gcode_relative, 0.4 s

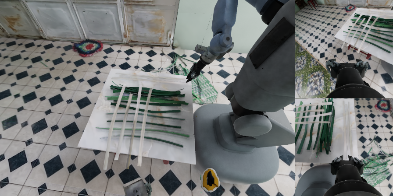R 267 -227 43, 34 0 -94, -1 -100 0, 30. L 532 434 152, 39 -28 -87, -82 -53 -20, 103. Camera 448 457 722, 7 -59 -80, -99 -13 0

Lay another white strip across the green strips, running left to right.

T1 G91 G1 X-2.0 Y-0.3 Z-19.7 A0.0 B0.0 C0.0 S30.4
T2 G91 G1 X0.0 Y0.0 Z0.0 A0.0 B0.0 C0.0 S103.4
